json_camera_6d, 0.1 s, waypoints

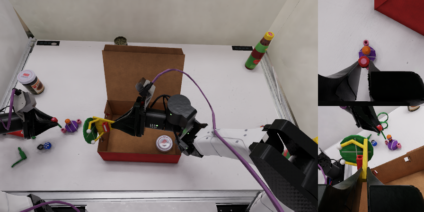R -127 50 579, -99 -15 5, 12 -48 87, 7. L -354 51 657, 76 -17 63, 52 74 -43, 16. Camera 702, 4 -51 -86
{"right": {"position": [-0.127, 0.050, 0.579], "rotation": [0.110, -0.862, -0.495, 0.115, -0.484, 0.867], "gripper": 0.007}, "left": {"position": [-0.354, 0.051, 0.657], "rotation": [0.387, -0.654, -0.651, 0.521, 0.737, -0.431], "gripper": 0.016}}

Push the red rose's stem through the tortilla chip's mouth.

{"right": {"position": [-0.127, 0.050, 0.580], "rotation": [0.109, -0.860, -0.498, 0.119, -0.486, 0.866], "gripper": 0.000}, "left": {"position": [-0.351, 0.032, 0.629], "rotation": [0.369, -0.637, -0.677, 0.518, 0.746, -0.419], "gripper": 0.000}}
